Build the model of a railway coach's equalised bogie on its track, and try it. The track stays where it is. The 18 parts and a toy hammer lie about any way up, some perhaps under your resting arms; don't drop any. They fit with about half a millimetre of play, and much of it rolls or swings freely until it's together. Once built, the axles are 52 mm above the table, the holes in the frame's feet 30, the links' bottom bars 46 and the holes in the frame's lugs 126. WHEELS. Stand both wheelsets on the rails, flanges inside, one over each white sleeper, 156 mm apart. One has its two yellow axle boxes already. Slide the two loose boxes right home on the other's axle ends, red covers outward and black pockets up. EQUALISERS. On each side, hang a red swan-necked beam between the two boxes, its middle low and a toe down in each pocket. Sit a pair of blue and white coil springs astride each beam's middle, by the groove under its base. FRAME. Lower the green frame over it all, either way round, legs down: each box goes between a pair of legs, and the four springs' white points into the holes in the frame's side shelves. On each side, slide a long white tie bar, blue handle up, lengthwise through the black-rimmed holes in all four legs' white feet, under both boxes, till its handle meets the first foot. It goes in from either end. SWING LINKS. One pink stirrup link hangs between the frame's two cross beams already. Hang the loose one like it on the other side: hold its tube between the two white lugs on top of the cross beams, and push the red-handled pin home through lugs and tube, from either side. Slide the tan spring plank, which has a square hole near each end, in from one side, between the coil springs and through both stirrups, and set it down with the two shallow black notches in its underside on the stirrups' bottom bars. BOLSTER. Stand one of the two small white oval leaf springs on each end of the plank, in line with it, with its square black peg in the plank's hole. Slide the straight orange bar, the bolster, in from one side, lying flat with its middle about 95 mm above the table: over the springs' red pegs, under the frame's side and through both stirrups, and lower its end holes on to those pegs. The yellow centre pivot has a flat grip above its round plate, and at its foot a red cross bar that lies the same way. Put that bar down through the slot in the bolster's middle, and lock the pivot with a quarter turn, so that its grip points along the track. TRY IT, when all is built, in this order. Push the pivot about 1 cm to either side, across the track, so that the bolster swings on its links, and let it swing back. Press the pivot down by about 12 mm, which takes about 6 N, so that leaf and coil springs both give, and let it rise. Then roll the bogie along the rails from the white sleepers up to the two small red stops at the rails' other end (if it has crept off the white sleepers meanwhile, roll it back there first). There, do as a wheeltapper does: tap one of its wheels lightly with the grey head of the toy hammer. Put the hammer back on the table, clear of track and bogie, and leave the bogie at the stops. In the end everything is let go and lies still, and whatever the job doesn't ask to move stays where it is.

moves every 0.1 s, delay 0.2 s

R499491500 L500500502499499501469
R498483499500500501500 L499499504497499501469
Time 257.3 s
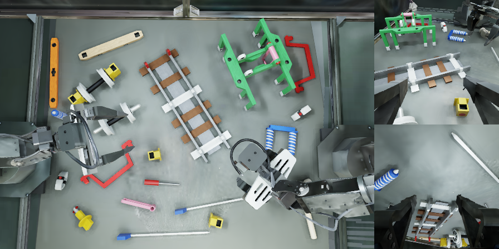C583 R548698246468591526434498425067 L476670267590537522477499597067

R497474499 L497503506495498504481
R497469499499500501500 L495505508494497507500
R497473499 L494509509492497510500
R497477498 L494513510490496512500
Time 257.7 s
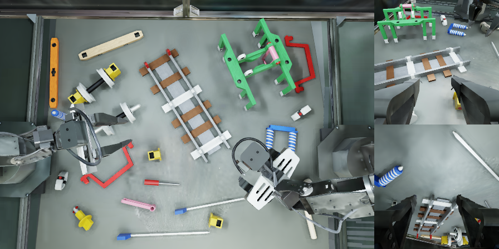C583 R549692247469591526434499425067 L474674268587545521476502597036

R496485498 L493514512490495514500
R496490498 L493512511491496513500
R495493499 L496506509496495510500
R496494499 L495507510498496512500
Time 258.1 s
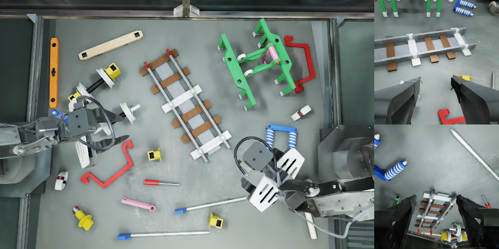C583 R549688247470592526434499425067 L470680270577561517471511595036

R495493498 L495507511498497513500
R495493498 L497504509499498510500
R497495499 L497503509498496508500
R498497500 L498504507497496508500
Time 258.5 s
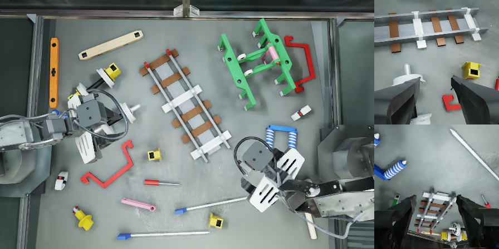C583 R548687246469591526434498425067 L467685272566573517466510593036

L498503507497497507500
L499500508498497505500
L500499507498497504500
L501499506499497504500
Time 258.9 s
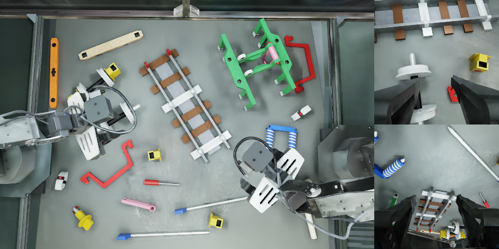C583 R548686246468591525434498425067 L465688273557581516462509592036

L501499506499497503500
L501498506499498503500
L501498505499498503500
L501498505499497503500
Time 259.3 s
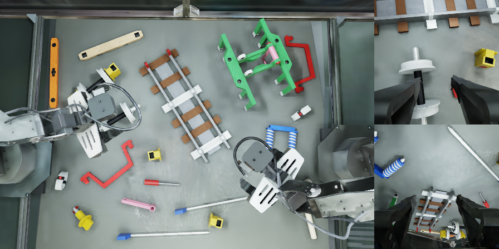C583 R548686246468591525434498425067 L464690274551584515460508591036

L503496505
L503495504
L504494504
L504495504
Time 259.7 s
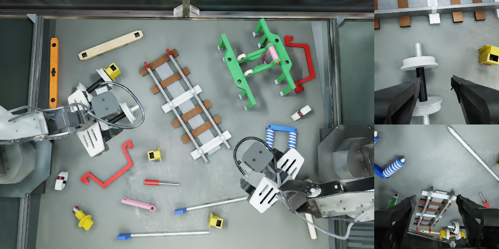C583 R548686246468591525434498425067 L463690274548586515459507591036

L505494504
L505494504
L503496503
L501498502
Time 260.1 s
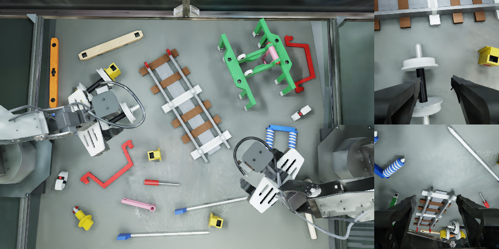C583 R548686246468591525434498425067 L464689275549586516458507591036

L501498501
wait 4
L499502501499499502500
L497504502498499505500
L494509504497498510500
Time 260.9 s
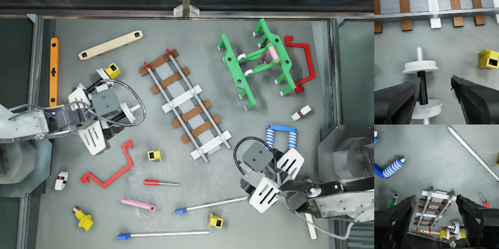C583 R548686246468591525434498425067 L464689275549586516457508590036

L492513505497497514500
L492518505497497516500
L492520506498497516500
L494522505499498513500
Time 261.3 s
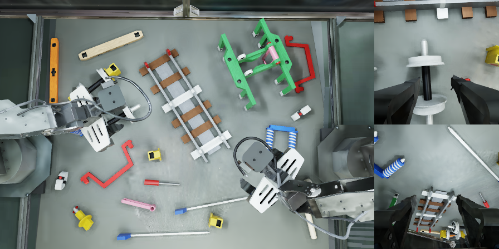C583 R548686246468591525434498425067 L462694277533593514452504588036

L497520504499499509500
L498517502500500506500
L499513501500500503500
L500512501
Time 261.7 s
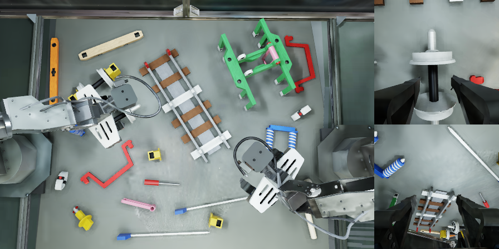C583 R548686246468591525434498425067 L461700278523596513450500587036

L500511500
L498511500
L496510500
L495511499
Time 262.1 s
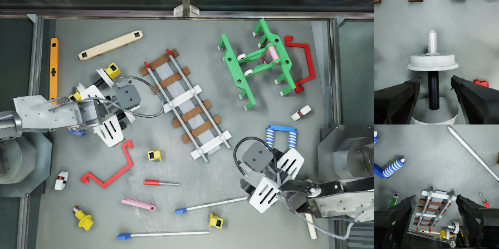C583 R548686246468591525434498425067 L463702279524596514450500587036

L494513499
L494510499
L494507498
L494505498
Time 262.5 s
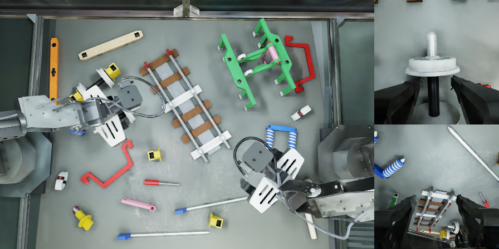C583 R548686246468591525434498425067 L463705279524596514450500587036

L494505498
L494505498
L493505498
L496503499
L497501499
